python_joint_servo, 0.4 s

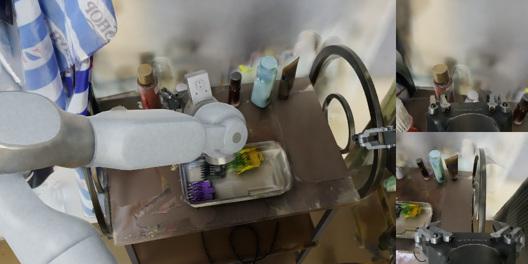R joints -105 -20 75 136 148 -28 57, 429 -226 227, 57 8 -82, 13 -99 -1, 102. L joints 139 57 -81 -107 -134 -21 -65, 643 161 169, 82 19 -54, 23 -97 1, 63. Camera -10 184 957, 55 -6 -84, -11 -99 0
right.servo_j([-1.832, -0.344, 1.307, 2.366, 2.577, -0.489, 0.995])
right.gripper.move(0.102)
left.servo_j([2.435, 0.991, -1.420, -1.862, -2.336, -0.366, -1.139])
left.gripper.move(0.063)

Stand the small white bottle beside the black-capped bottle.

left.servo_j([2.495, 1.045, -1.412, -1.839, -2.316, -0.432, -1.159])
left.gripper.move(0.064)
